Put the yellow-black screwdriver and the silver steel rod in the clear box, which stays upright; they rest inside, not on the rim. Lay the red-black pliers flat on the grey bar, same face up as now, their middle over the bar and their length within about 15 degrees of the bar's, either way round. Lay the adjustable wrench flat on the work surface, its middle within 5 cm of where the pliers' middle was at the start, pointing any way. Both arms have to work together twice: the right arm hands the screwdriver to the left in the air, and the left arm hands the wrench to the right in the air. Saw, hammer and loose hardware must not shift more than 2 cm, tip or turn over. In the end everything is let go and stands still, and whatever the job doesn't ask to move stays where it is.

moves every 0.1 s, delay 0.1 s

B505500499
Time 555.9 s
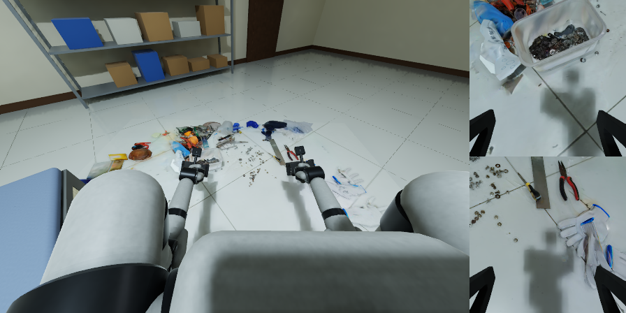C545 R587649385513565575598479501089e577597268 L450652384489567573598520497089e458597268

L502501499 B510501497
B515501496
L502501499 B518501495
B519502495
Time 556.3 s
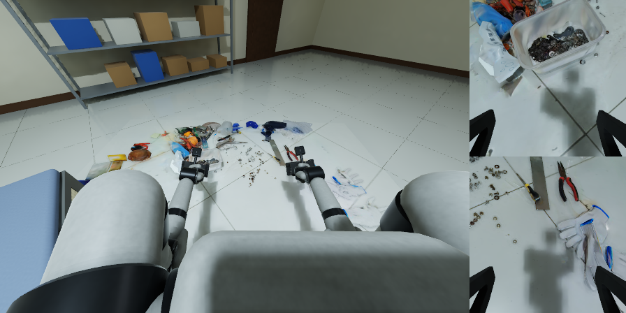C546 R585657388514565575598479500089e574606270 L448660388489567574598520497089e456606271

B519502494
B519502494
B519502495
B519502495
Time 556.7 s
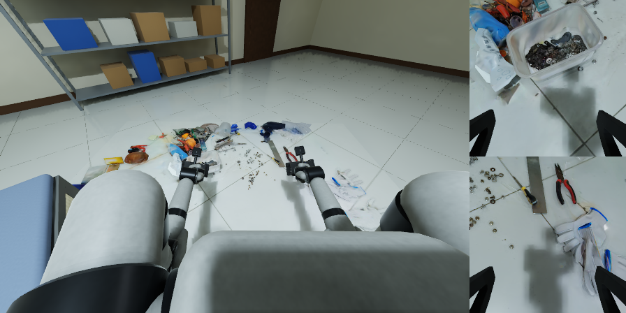C546 R585655384514565575598479500089e574603267 L447658385489567574598520496089e455603268

B519502495
B519502494
B519502494
B519503495
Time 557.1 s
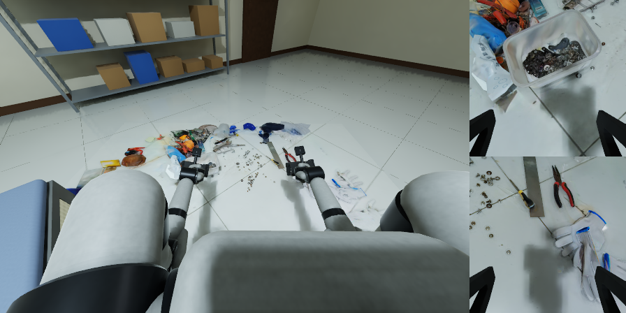C545 R586655386515565575598479499089e574603269 L448658387490567574598520496089e455603271

B519503495
B519503495
B519502494
B519502494
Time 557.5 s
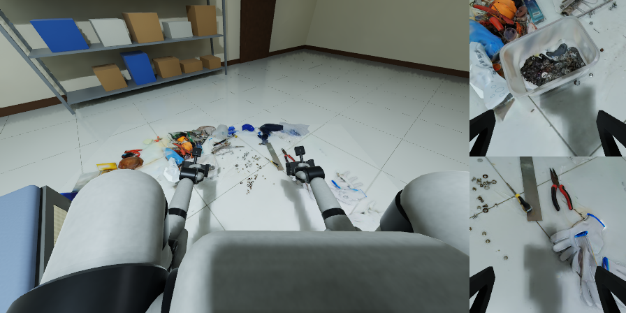C546 R586656386514565575598479500089e576604268 L449659386489567574598520497089e457604269

B519502494
B519502495
B519502495
B519502495
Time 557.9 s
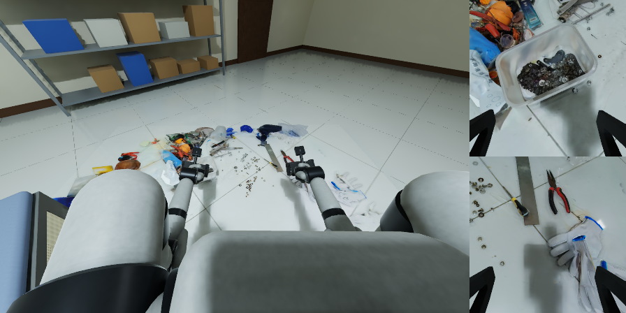C545 R585655390513565575598479501089e575603272 L447658388488567573598520498089e456603272

B519502494
B519502494
B519502494
B519502495
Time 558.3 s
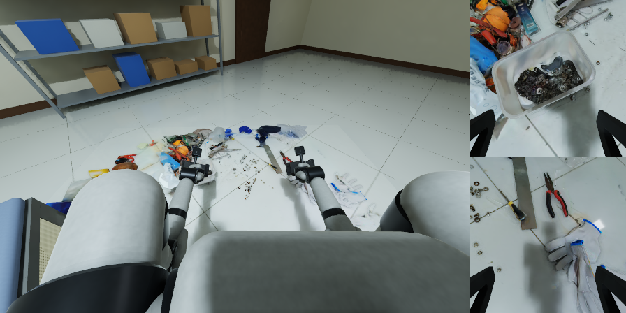C545 R586655387514565575598479501089e575603270 L448658387489567574598520497089e457603270

B519503495
B519503495
B519502495
B519502494
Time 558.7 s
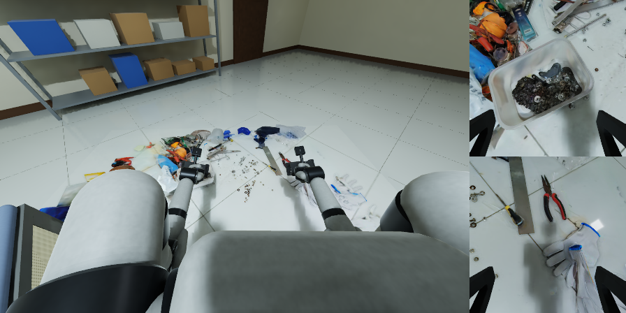C546 R587656385513565575598479501089e577604267 L449659384489567574598520497089e458604267

B519502494
B519502495
B519502495
B519502495
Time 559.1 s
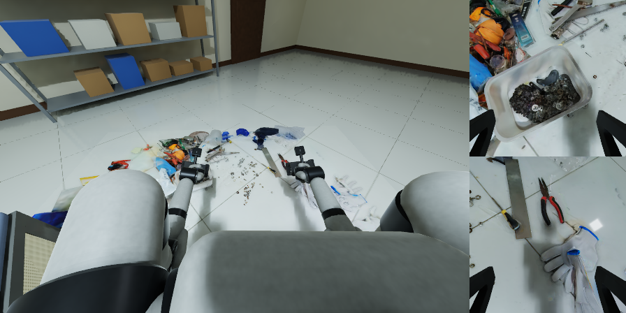C546 R584659382513565575598479501089e574608264 L446662381489567574598520497089e455608264

B519502494
B519502494
B519502494
B520501494
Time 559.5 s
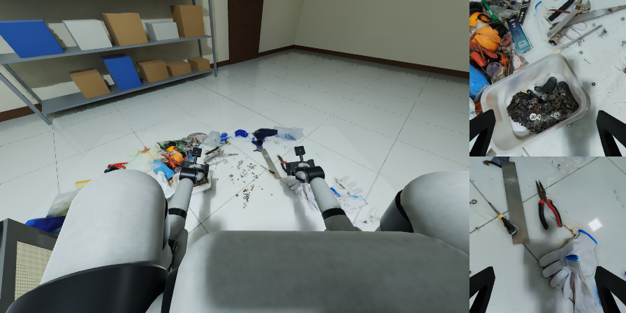C546 R588653384514565575598479500089e577601267 L450656384489567574598520497089e458601268

B519501495
B520501495
B519501495
B519501495
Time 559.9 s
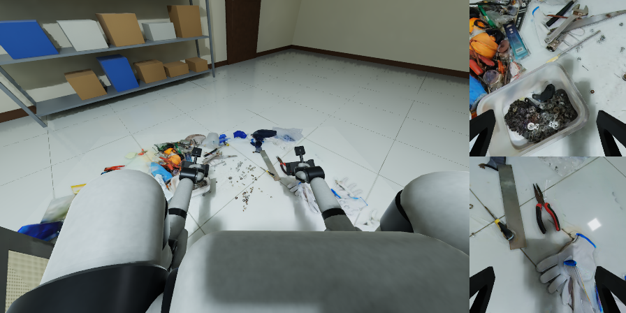C546 R588658385514565575598479501089e578606268 L450661385489567574598520497089e459606268

B519501495
B519500495
B519500494
B519500494
